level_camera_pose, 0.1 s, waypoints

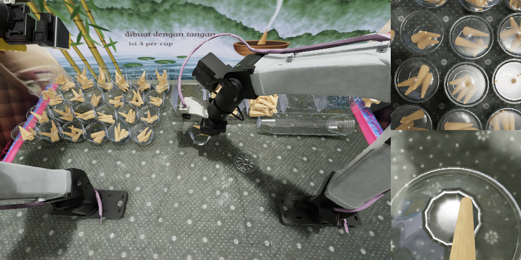R 22 473 297, -33 94 7, 13 -3 99, 12. L -341 238 367, 2 88 47, 100 -2 -2, 94. Camera 552, -2 85 52, 100 2 0
R505618324467594507513497599012 L415560342502588547600498498094

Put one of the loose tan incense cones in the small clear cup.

R504623324469595505513499599009
